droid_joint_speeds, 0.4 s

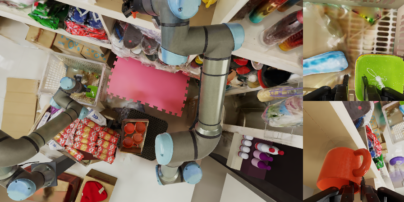R joints 92 -57 24 -94 -63 -31, 774 -195 614, 51 48 -72, -68 73 0, 11. L joints 52 -48 102 -143 -90 157, 567 210 -90, 0 0 -100, -25 -97 0, 24. Camera 373 -228 1202, 6 -5 -100, -8 -100 4

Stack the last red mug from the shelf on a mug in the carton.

[0.15, -0.61, 0.91, -0.36, -0.09, 0.13, 1.00, 0.00, 0.00, 0.00, 0.00, 0.00, 0.00, 0.73]
